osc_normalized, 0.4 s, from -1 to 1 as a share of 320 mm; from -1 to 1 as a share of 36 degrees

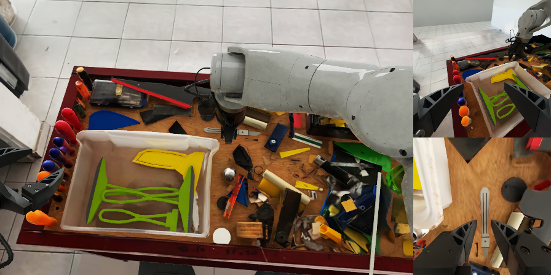R 455 44 15, 0 0 -100, 100 -1 0, 28. L 257 399 222, 72 -35 -60, -41 -91 3, 90. Camera 87 79 745, 42 4 -90, 8 -100 0

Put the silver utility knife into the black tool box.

[0.000, -0.001, -0.008, 0.000, 0.004, -0.012, 1.00, 0.000, 0.000, 0.000, 0.000, 0.000, 0.000, -1.00]
